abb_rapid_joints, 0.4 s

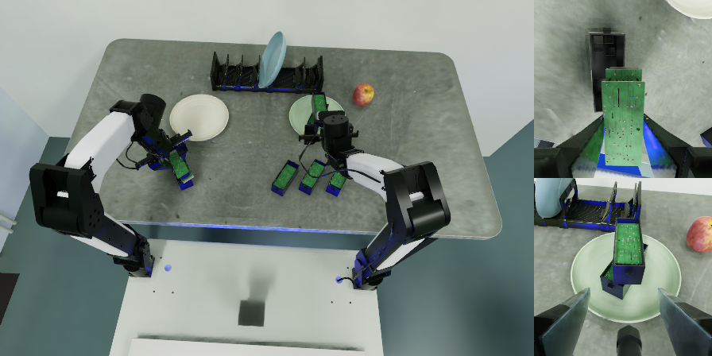R joints 21 91 44 16 12 7, 428 -185 110, 84 9 -54, 11 -99 1, 63. L joints -7 84 64 -62 12 -39, 270 232 111, 7 -24 -97, 52 -82 24, 35. Camera -187 -29 920, 47 1 -89, 5 -100 2
T_ROB_R: MoveAbsJ [21.0,91.5,43.9,16.4,12.1,6.7], vmax, fine, tool0;
T_ROB_R: g_MoveTo 63.3;
T_ROB_L: MoveAbsJ [-6.7,84.3,63.8,-61.6,12.5,-38.9], vmax, fine, tool0;
T_ROB_L: g_MoveTo 34.7;

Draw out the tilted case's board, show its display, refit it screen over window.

T_ROB_R: MoveAbsJ [19.7,92.3,44.6,18.0,11.2,6.7], vmax, fine, tool0;
T_ROB_R: g_MoveTo 64.5;
T_ROB_L: MoveAbsJ [-6.6,86.0,64.5,-61.7,11.5,-38.6], vmax, fine, tool0;
T_ROB_L: g_MoveTo 0.0;
